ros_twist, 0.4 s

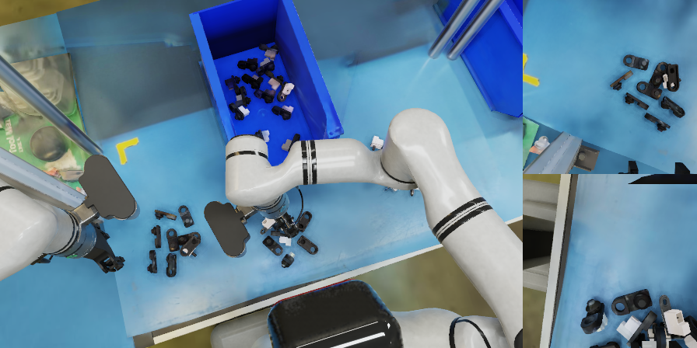R 258 -39 34, -13 -18 -97, 96 21 -17, 34. L 289 277 149, 0 0 -100, -95 -32 0, 44. Camera 134 53 908, 26 -8 -96, -30 -95 0

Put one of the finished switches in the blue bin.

right_twist: {linear: {x: 0.015, y: 0.016, z: 0.093}, angular: {x: 0.00, y: 0.00, z: -0.01}}
right_gripper: {position: 0.000}
left_twist: {linear: {x: 0.000, y: 0.000, z: 0.000}, angular: {x: 0.00, y: 0.00, z: 0.00}}
left_gripper: {position: 0.045}
